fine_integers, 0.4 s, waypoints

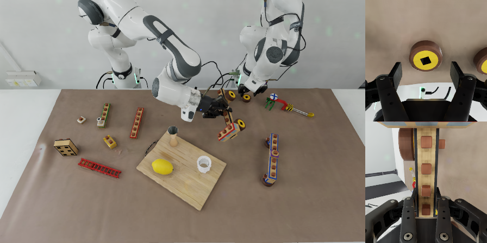R 465 155 174, -6 86 -50, 3 -50 -86, 32. L 239 323 43, -27 -2 -96, 3 -100 1, 70. Camera 1043 -50 897, -59 1 -81, 1 100 1
46459,15475,17385,-20961,-634,463,3208,23914,32299,4346,31001,376,-4194,6961

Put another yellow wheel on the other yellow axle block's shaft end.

46458,15475,17385,-20960,-636,452,19,24351,32396,3860,31177,-271,-4121,7010
